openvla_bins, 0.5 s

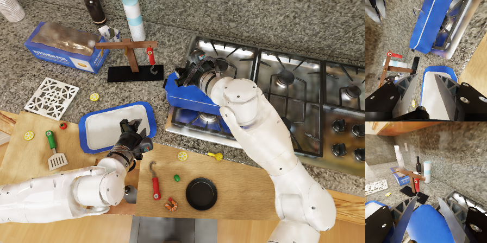R 0 -192 746, -50 -53 69, 84 -50 22, 49. L -144 14 783, 21 -51 84, 25 85 46, 38. Camera 849, 0 -40 -92

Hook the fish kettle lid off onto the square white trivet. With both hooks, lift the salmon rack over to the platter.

103 122 158 122 120 109 142 135 134 123 127 109 153 111
